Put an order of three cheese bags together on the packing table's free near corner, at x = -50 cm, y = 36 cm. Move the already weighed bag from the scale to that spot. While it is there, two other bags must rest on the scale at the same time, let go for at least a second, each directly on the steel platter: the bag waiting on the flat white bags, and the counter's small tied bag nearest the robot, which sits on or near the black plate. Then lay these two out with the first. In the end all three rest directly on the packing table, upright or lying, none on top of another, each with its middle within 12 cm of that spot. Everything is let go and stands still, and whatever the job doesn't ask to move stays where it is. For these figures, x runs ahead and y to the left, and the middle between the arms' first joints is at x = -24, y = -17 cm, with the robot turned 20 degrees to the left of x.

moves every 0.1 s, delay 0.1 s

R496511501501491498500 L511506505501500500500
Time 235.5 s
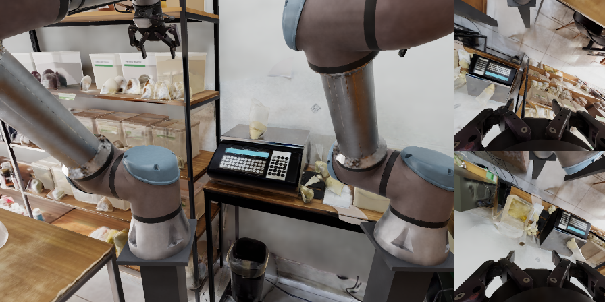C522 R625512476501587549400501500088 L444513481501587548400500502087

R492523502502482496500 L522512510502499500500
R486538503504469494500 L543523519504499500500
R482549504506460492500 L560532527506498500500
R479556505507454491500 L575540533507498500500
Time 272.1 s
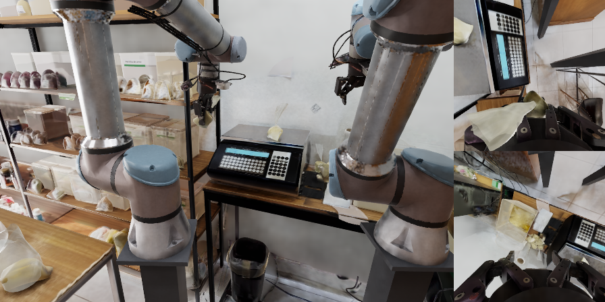C522 R614549484523590536403523505088 L474574505490599504457499410041

L409498447500446500490
L412499446500445500490
L414501445500445500490
L416503442501444500490
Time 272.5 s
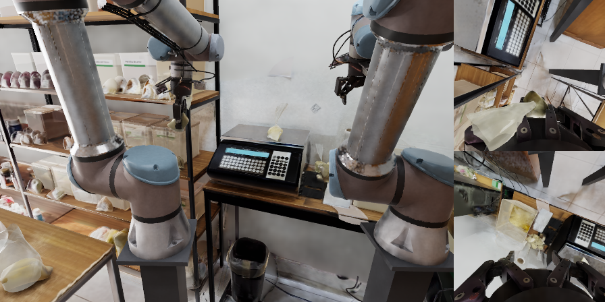C522 R614549484523590536403523505088 L452574491489599499501499400041

L417504439501444500490
L419506436501444500490
L419508433501444500490
L421510429500444500490
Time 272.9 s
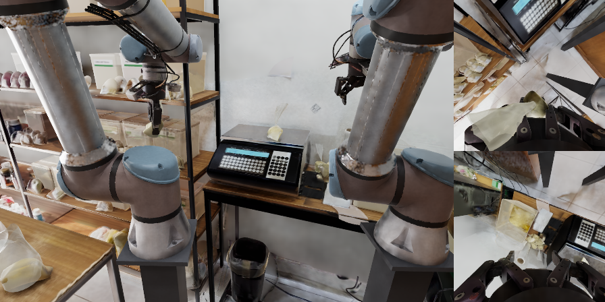C522 R614549484523590536403523505088 L431575477491599495546500411041

L421512426500444500490
L422514422500444500490
L423516419500445500490
L426517418500445500490
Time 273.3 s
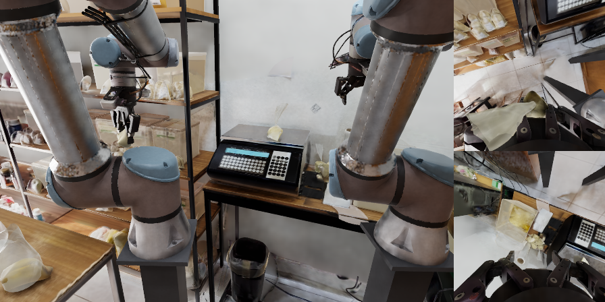C522 R614549484523590536403523505088 L412578459494599491581499441041

L428518418501445500490
L430519417501445500490
L431519416501445500490
L435520413500445500490
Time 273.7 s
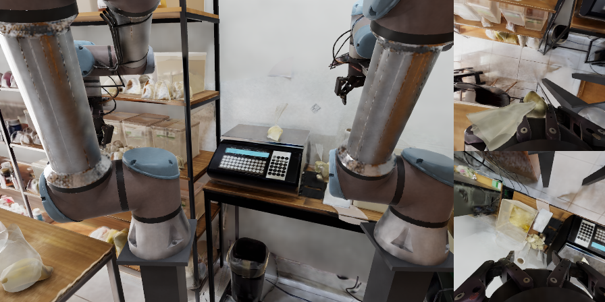C522 R614549484523590536403523505088 L394583439499599489599499483041

L439522411500445500490
L449523410500448500490
L458524409500451500490
L472525409500459500490
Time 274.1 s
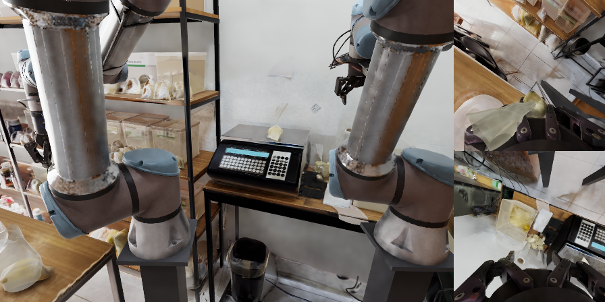C522 R614549484523590536403523505088 L380588418504599490596499528041

L483525408500465501490
L495527409500471501490
L503528409500475501490
L507534420500480500490
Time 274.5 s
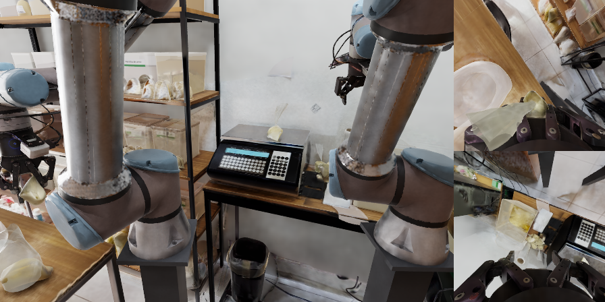C522 R614549484523590536403523505088 L375594395507599491582500557041

L509541431500484500490
L507547451500489500490
L505552469500493500490
L503548483500496501490
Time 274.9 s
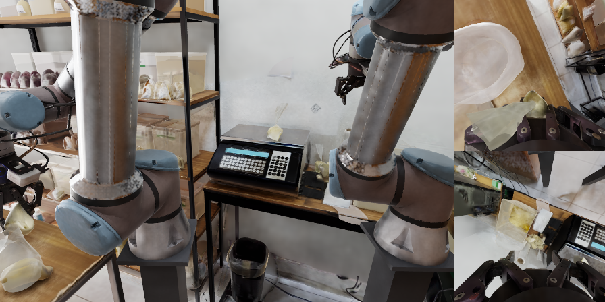C522 R614549484523590536403523505088 L377604378508599492573500568041

L501542492
L501534496
L500528498
L500518499
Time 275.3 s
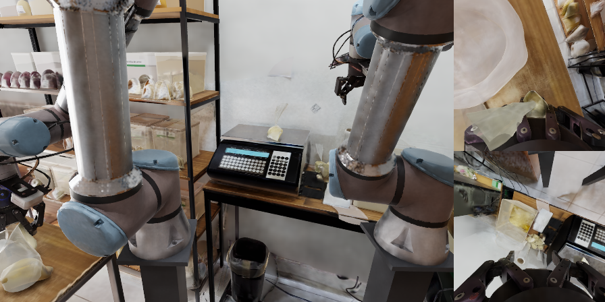C522 R614549484523590536403523505088 L378615375508599492572500570041

L499511500
L499505500500500500530
L499502501500500500530
L499501500500500500530
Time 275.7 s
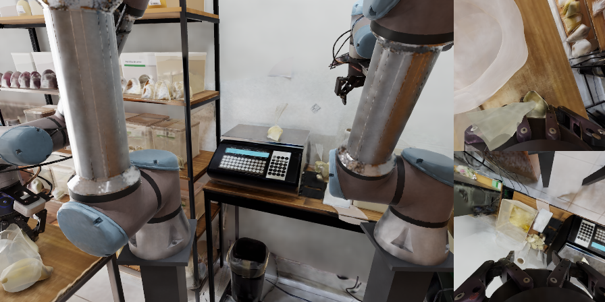C522 R614549484523590536403523505088 L378618375507599492572500570041

L499501500500500500530
L499501500500500500526
L499500501500500500511
hold
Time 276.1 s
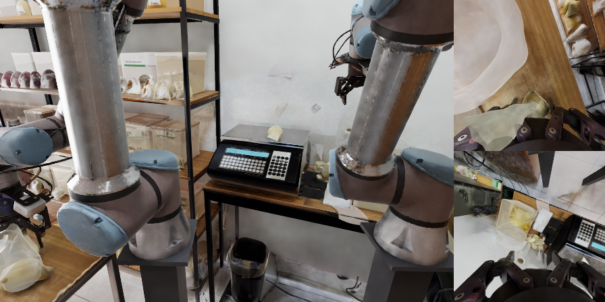C522 R614549484523590536403523505088 L378619375508599492572500570071

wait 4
L499486501
L498473502
L496450504
L495432506
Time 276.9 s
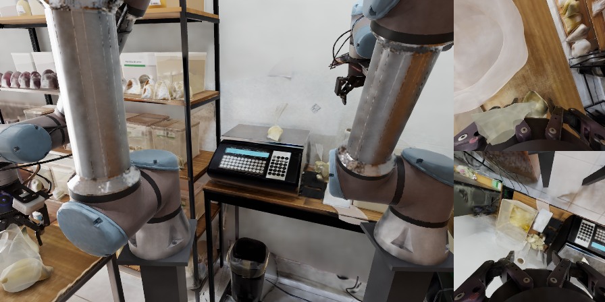C522 R614549484523590536403523505088 L377616375508599492572500570070

L497421517500506500500
L499415528499511500500
L504420550498524500500
L508426569497536499500
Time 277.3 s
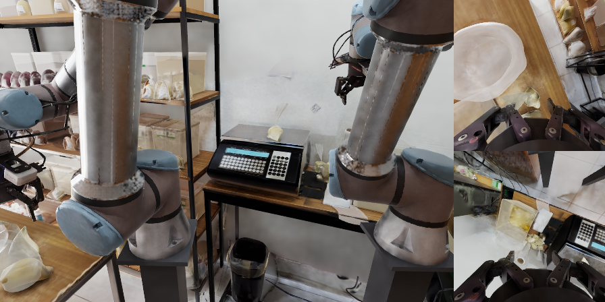C522 R614549484523590536403523505088 L376599379508599492574500567070

L511433584496545499500
L513438593496550499500
L517442599495553499500
L521445601495555499500
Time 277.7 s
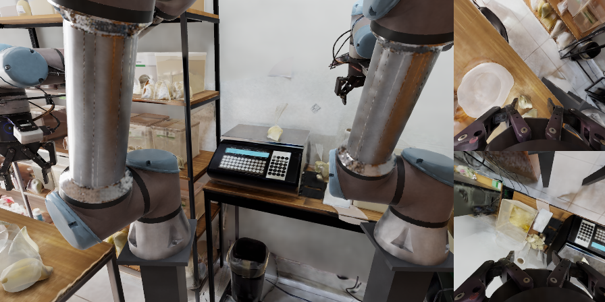C522 R614549484523590536403523505088 L378582398505599487592501539070

L528450601495556499500
L534454601495556499500
L542460599495556500500
L549465597495556501500
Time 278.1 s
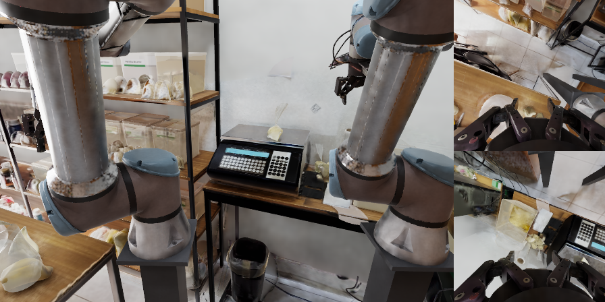C522 R614549484523590536403523505088 L383570423498598482600501493070

L558472594495557502500
L565478592496557503500
L572484586496557504500
L576489581496557504500
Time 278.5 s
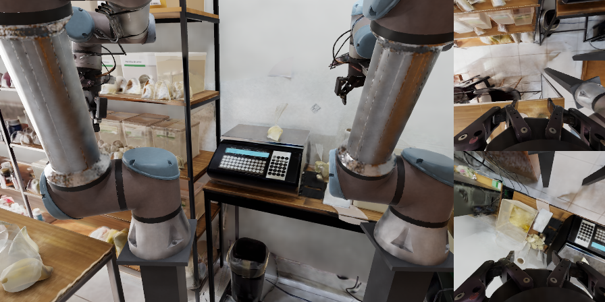C522 R614549484523590536403523505088 L395562446488597481586501449070

L581492575496557504500
L584494570496557504500
L590495564497556505500
L594495560498556505500
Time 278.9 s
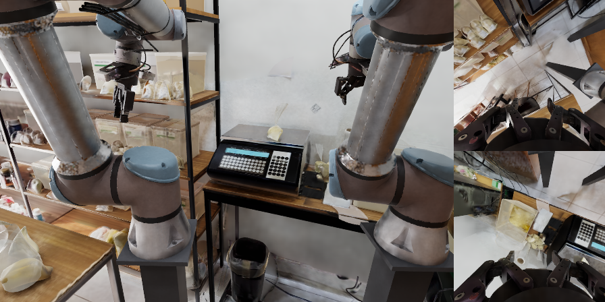C522 R614549484523590536403523505088 L414560465477596486553501415070

L600495556500556505500
L605495553501556505500
L609495548502554505500
L612495544502553505500
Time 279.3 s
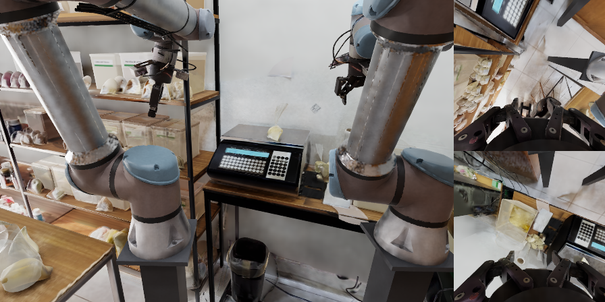C522 R614549484523590536403523505088 L437559480469595498509501400070

L614495539503551505500
L615495535503550505500
L616495532503551505500
L617495530503552505500
